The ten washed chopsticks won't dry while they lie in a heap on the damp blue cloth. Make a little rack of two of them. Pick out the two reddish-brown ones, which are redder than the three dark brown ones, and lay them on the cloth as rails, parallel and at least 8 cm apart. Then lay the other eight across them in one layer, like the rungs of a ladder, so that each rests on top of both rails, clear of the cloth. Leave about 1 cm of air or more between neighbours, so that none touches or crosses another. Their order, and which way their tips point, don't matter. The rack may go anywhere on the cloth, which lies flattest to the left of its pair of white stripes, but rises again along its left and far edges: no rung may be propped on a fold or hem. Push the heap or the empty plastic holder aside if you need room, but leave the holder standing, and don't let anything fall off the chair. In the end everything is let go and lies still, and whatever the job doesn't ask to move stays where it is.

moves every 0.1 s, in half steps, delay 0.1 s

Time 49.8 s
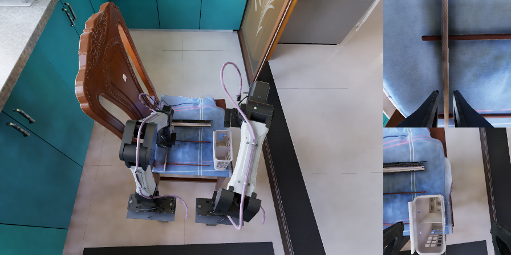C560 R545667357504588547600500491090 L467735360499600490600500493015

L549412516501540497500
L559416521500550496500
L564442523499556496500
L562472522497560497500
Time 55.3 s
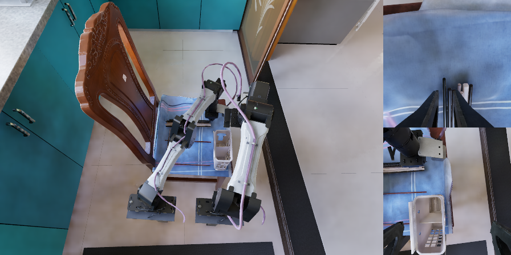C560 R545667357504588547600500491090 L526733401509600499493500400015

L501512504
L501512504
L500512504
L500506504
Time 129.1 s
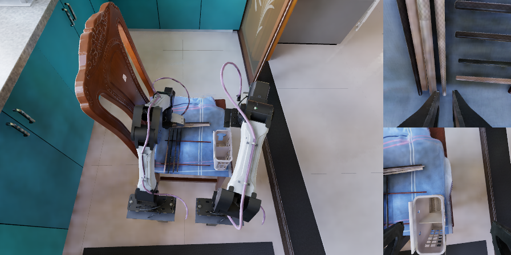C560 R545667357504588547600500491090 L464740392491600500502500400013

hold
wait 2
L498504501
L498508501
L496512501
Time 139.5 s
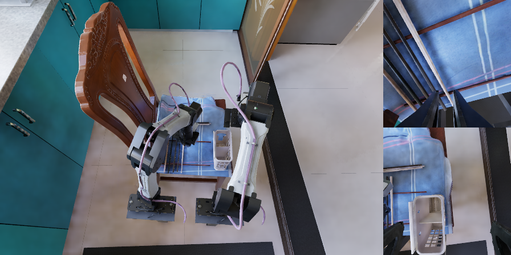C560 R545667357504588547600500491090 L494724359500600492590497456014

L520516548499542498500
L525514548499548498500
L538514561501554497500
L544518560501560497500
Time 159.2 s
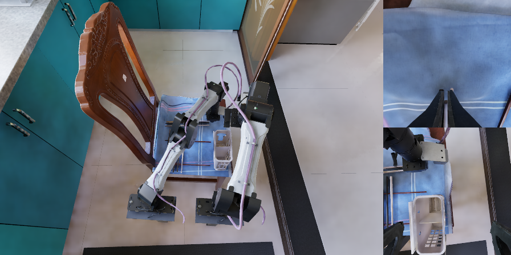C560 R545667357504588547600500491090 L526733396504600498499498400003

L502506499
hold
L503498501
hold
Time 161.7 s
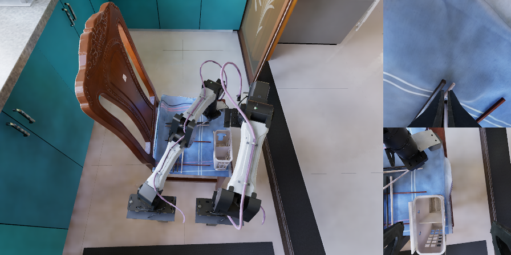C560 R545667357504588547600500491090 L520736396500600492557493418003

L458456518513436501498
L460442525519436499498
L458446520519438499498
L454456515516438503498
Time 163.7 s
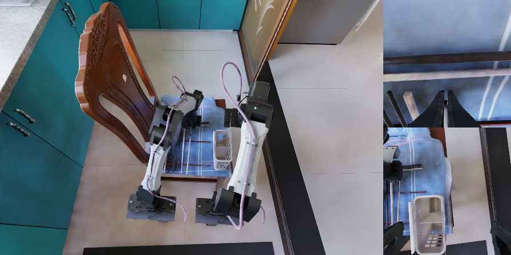C560 R545667357504588547600500491090 L498742387501600494600498491003

L487490511508494504498
L486494509508494504498
L486492509506494504498
L486488509506494504498
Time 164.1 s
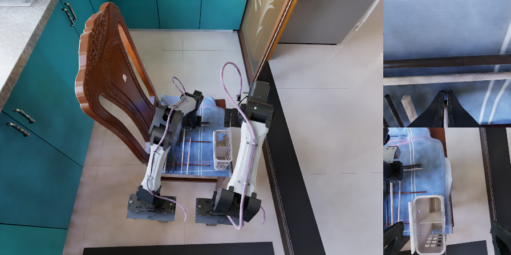C560 R545667357504588547600500491090 L498743387501600494600498492003

L487486511506494504498
L487486511506494504498
L487486511506494504498
L487486511506494504498
L487486511506496504498
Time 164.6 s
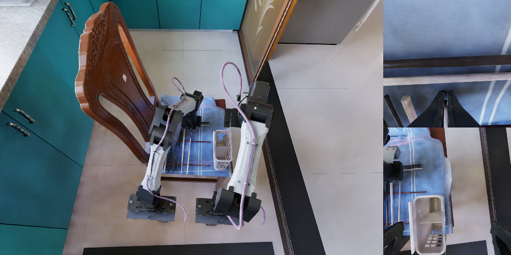C560 R545667357504588547600500491090 L498743387501600494600498493003

L488486509506496504498
L492488507505498502498
L500488504
L504490500
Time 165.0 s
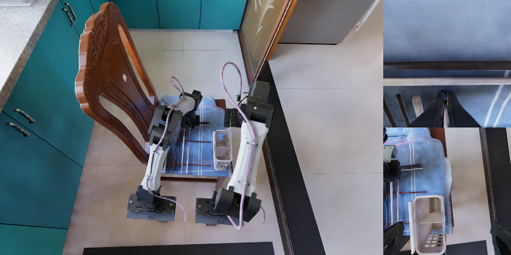C560 R545667357504588547600500491090 L496742389499600496600501495003

L504494499
L503500497
L505502496
L503504497
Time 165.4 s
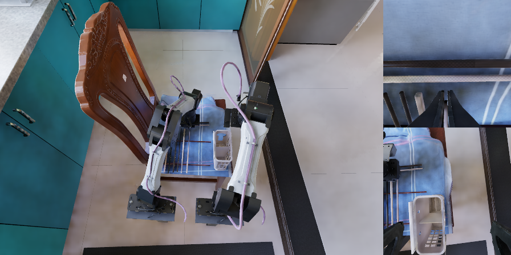C560 R545667357504588547600500491090 L496741389499600497600501495003

L503504497
L503504497
L503502497
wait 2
L502502499500500500514
L502502499500500500512
L500502500500500500509
hold
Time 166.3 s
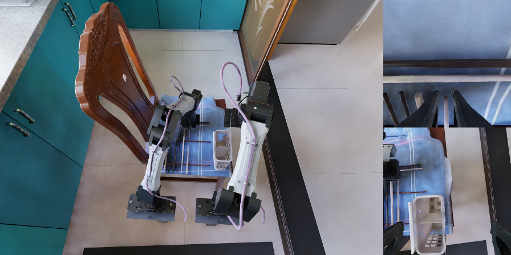C560 R545667357504588547600500491090 L496741389499600497600501495015

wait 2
L501496502
L504490505
L504480505
L504470505
L502454506500502500500
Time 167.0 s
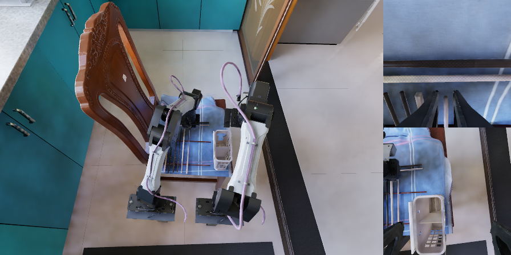C560 R545667357504588547600500491090 L496740389499600498600500495015

L501442502498504501500
L497434499500516500500
L496434495500526500500
L495450493500538500500
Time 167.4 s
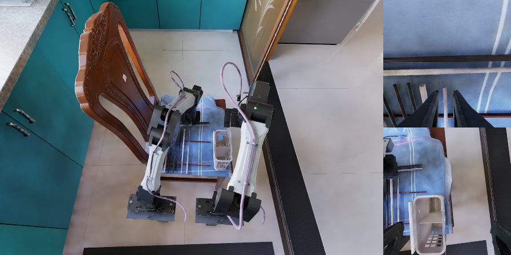C560 R545667357504588547600500491090 L496733390499600498600500490015

L499466498500548500500
L501482502500556500500
L501486504501558497500
L502488506501560497500
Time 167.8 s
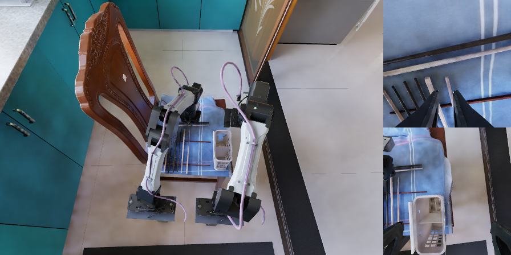C560 R545667357504588547600500491090 L496730390500600498595500468015

L503490507503562497500
L505490509503562497500
L506490511503562497500
L509490512503562497500
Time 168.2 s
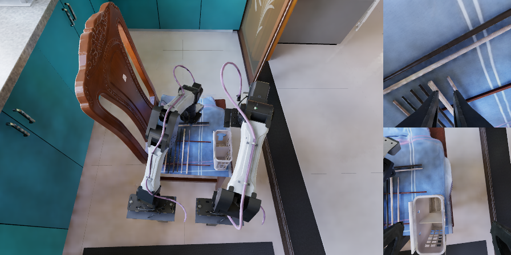C560 R545667357504588547600500491090 L496730390500600498582499443015

L509490514503562497500
L509492512503562497500
L507496508500562496500
L507500506500562496500
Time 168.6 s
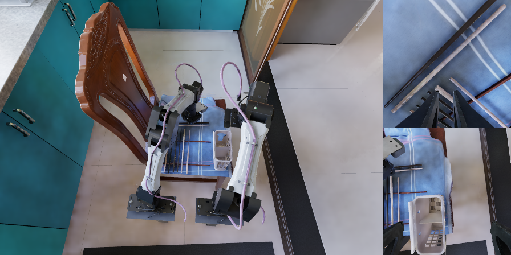C560 R545667357504588547600500491090 L497729391501600500563500423015

L507500508500562496500
L508502510500562496500
L509502512500562496500
L509504512500562496500
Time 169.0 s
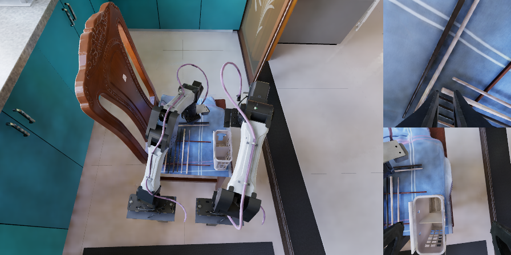C560 R545667357504588547600500491090 L497728392502600501539501408015

L507506508499562496500
L505516507497558497500
L504526505495552498500
L503540503495540498500
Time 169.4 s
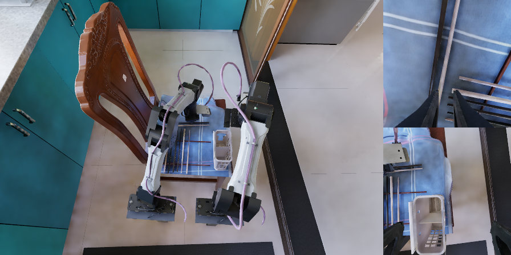C560 R545667357504588547600500491090 L498727394503600503512502401015

L501548502493528498500
L501550502495520498500
L500546500493512498500
L499546498493508498500
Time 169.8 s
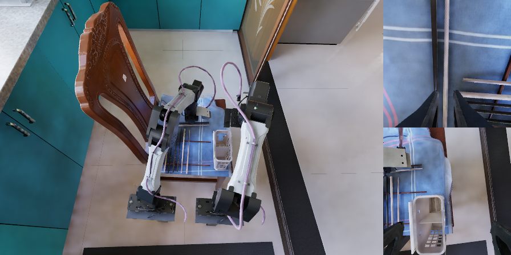C560 R545667357504588547600500491090 L498730394504600503501503400015

L500544500493506498500
L499546498493504498500
L499542496493502498500
L498544494493502498500
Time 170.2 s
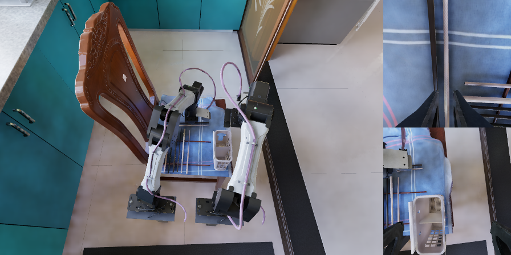C560 R545667357504588547600500491090 L498732394504600503500503400015

L499544496493502498500
L499540498493502498500
L499536498493502498500
L499532496491502499500
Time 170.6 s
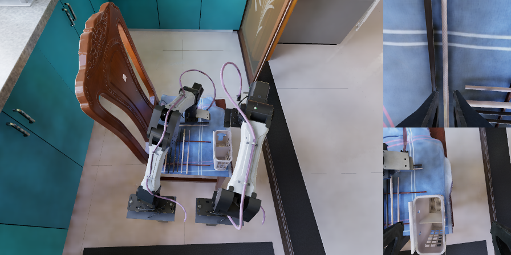C560 R545667357504588547600500491090 L499734395504600503499503400015

L498530494491502499500
L498530494491502499500
L498528494491502499500
L499522496493500498500
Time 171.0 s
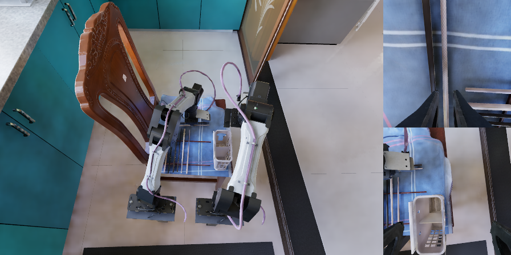C560 R545667357504588547600500491090 L498736394504600501499501400015

L502510499
hold
L503494503
L503496501
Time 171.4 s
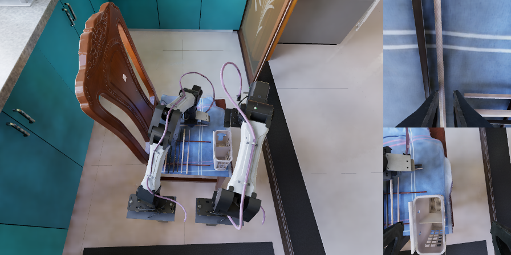C560 R545667357504588547600500491090 L498738394504600499499499400015

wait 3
L501500502
L502502506
L502506506
L501514504
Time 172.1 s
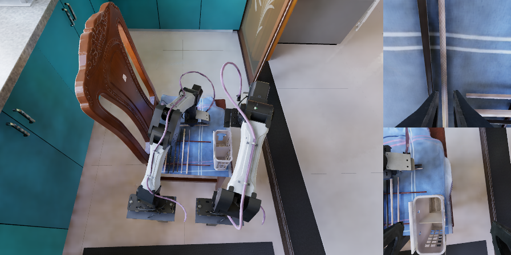C560 R545667357504588547600500491090 L499737395505600500499500400015

L499520498
L499522498
L500516500
L500512500
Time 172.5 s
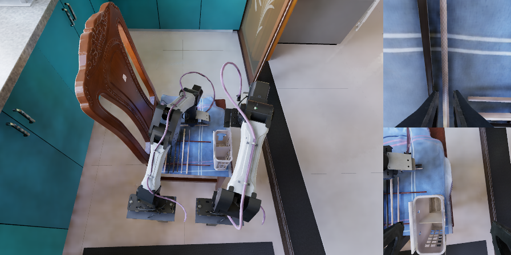C560 R545667357504588547600500491090 L499739395505600500499500400015

L499512498
L499512498
L499512498
L499510496
L499508496
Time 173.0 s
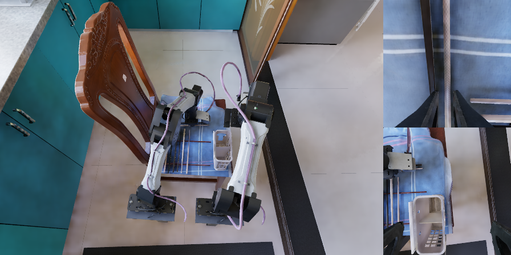C560 R545667357504588547600500491090 L499740395505600500499500400015

L499506496
hold
hold
hold
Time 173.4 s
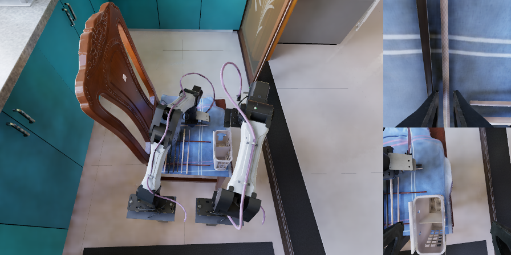C560 R545667357504588547600500491090 L499740395505600499499499400015

hold
hold
L499500498500500500485
L500500500500500500485
L500498500500500500495
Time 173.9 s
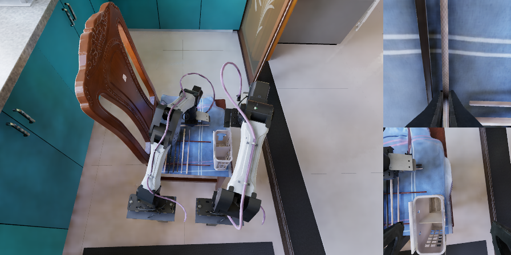C560 R545667357504588547600500491090 L499741395505600499499499400005

L500498500500500500496
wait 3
L500494500
L500490500
L501482502
L501476502
L501466502
L501458502
L503442501
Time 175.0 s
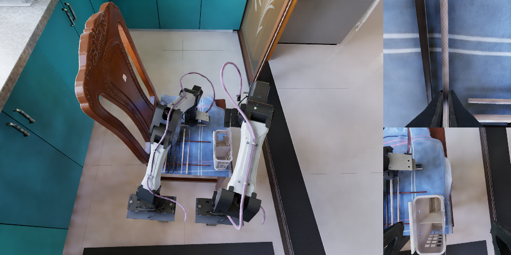C560 R545667357504588547600500491090 L499739394504600498499498400005

L502428499502496499496
L504434494504486499496
L505446485502474499496
L506454476504462500496
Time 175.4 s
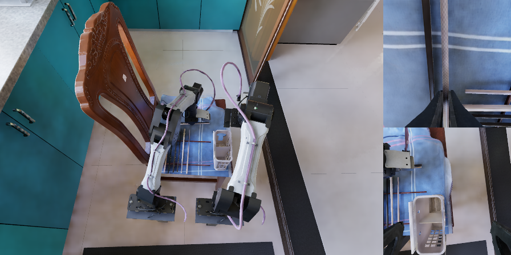C560 R545667357504588547600500491090 L498735394504600497504497400005

L507458472504452500496
L510462469504446500496
L511462479509442501496
L509464484511440500496
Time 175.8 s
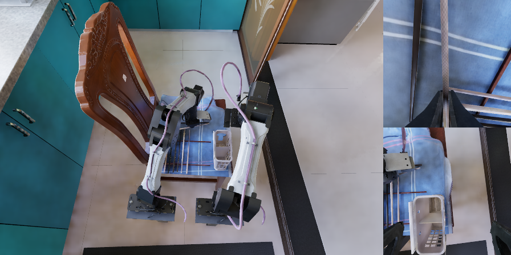C560 R545667357504588547600500491090 L499734388503600495526494404005

L507464485511438500496
L507466485511438500496
L507466485511438500496
L507466485511440502496
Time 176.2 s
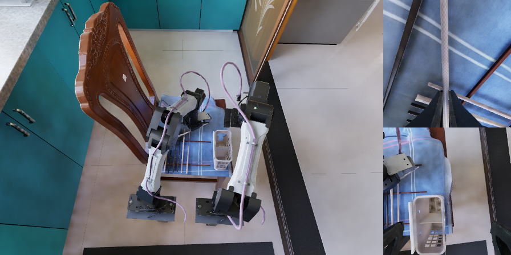C560 R545667357504588547600500491090 L499734382502600494552494415005

L505466485511440502496
L504468483511440502496
L502468482511438502496
L501468480511438502496
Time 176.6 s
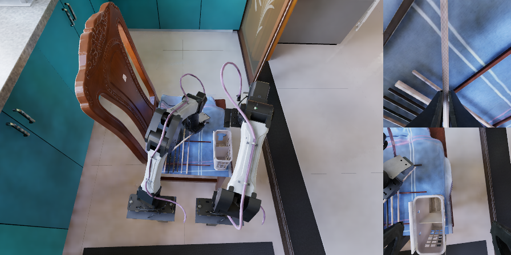C560 R545667357504588547600500491090 L500734377501600494573496432005

L501468480513438501496
L501470480513438501496
L501470480513438501496
L501470480511438502496
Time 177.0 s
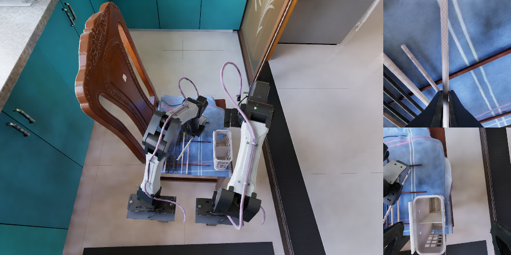C560 R545667357504588547600500491090 L500733371500600494589498455005

L499472479511438502496
L499488479511442502496
L498502484511448502496
L500500494511462500496
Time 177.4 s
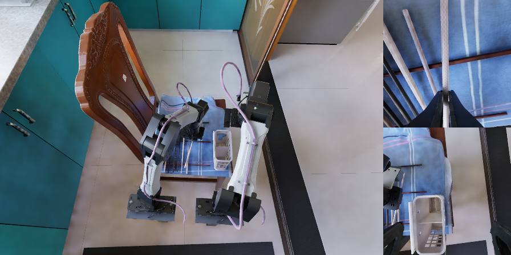C560 R545667357504588547600500491090 L499734365499600493598500481005

L501502504513472500496
L504500509515478499496
L504498509515486499496
L505496513513490500496
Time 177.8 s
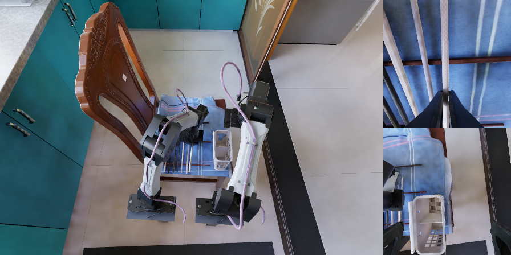C560 R545667357504588547600500491090 L499738363499600493600500492005

L504494516513494500496
L502494516513496500496
L500500513511498500496
L500502511509498501496
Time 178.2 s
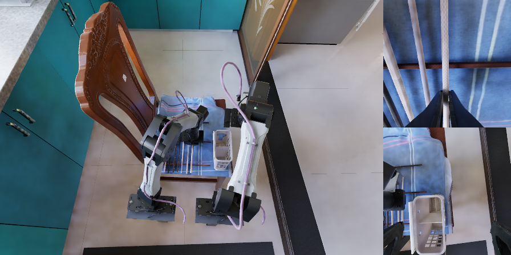C560 R545667357504588547600500491090 L500739364500600495600500494005

L500500511509498501496
L499500509507498502496
L498504507506498504496
L498502507506498504496
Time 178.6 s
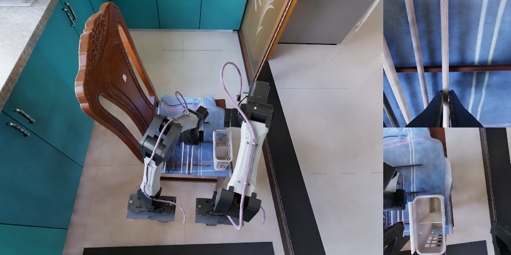C560 R545667357504588547600500491090 L500740364501600497600499494005

L496502506506498504496
L496502506506498504496
L495500504504498505496
L495500504504498505496
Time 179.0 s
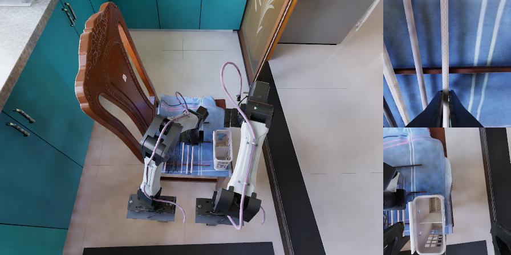C560 R545667357504588547600500491090 L500740364501600497600499494005

L496498506504498505496
L495498504
L497498503
hold
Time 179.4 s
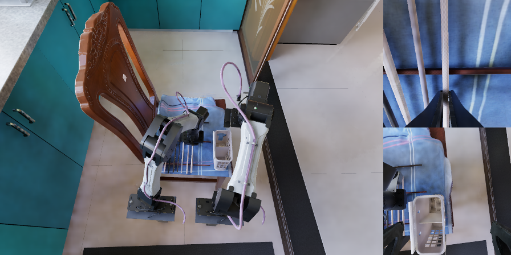C560 R545667357504588547600500491090 L500740365499600498600501495005

hold
hold
hold
L501500502501500497514
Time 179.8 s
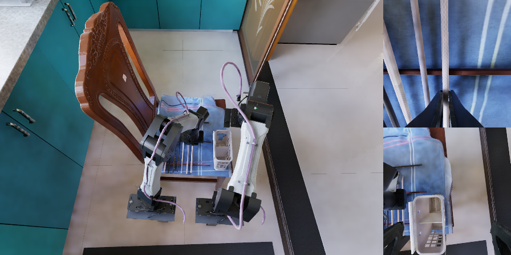C560 R545667357504588547600500491090 L499740365499600499600501495005

L501500502501500497512
L500500500500502500509
hold
hold
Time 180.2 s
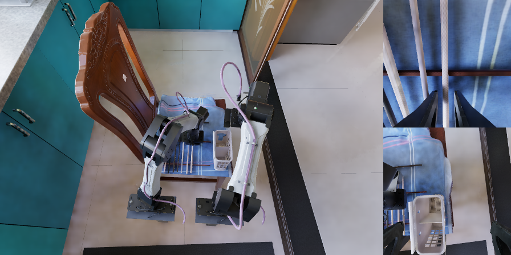C560 R545667357504588547600500491090 L500740365499600499600501495017

hold
L503492501
L503488503
L506478504
L507468506
L505452507
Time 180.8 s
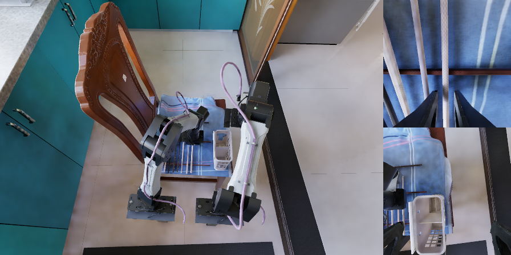C560 R545667357504588547600500491090 L500739366499600499600501495017

L501440504500506500500
L498436507501516497500
L494434513503526497500
L494448524503538497500
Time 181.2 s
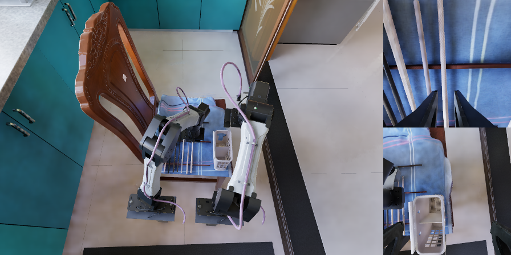C560 R545667357504588547600500491090 L500733366499600499599501489017

L495464532501548497500
L492476537501554497500
L492488537499558498500
L492500535497560499500
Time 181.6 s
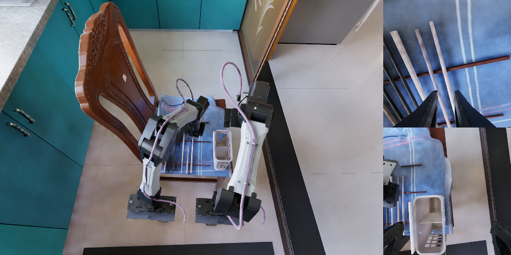C560 R545667357504588547600500491090 L500728372501600502594500467017

L492504535496560500500
L494502536497560499500
L495500538499562498500
L497500537499562498500
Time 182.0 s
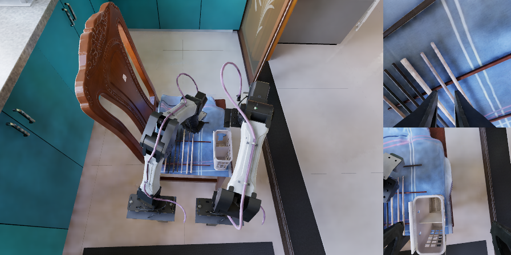C560 R545667357504588547600500491090 L499728378501600502582501442017

L497500537497562499500
L497502537497562497500
L496502536497562497500
L496502534497560497500
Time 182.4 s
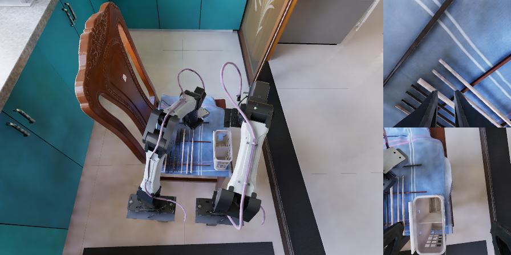C560 R545667357504588547600500491090 L498728385501600503562501421017

L496502536497560497500
L498502535496562495500
L497502533496562495500
L497504531494562496500
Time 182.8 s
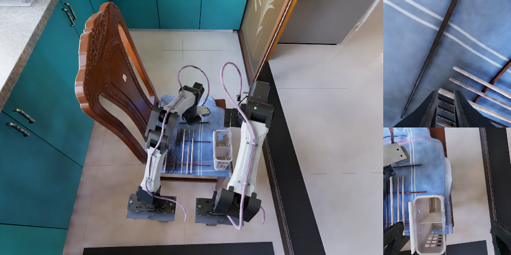C560 R545667357504588547600500491090 L498728392502600503537502407017

L499504530494562496500
L500510528494556496500
L500516522494552496500
L499526513494540496500
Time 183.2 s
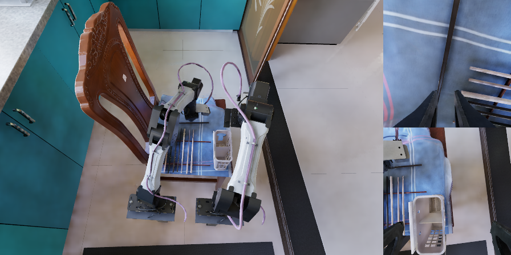C560 R545667357504588547600500491090 L497729398502600503511502401017

L500532506494530496500
L501532504494520496500
L504524505495512493500
L504522505497508493500
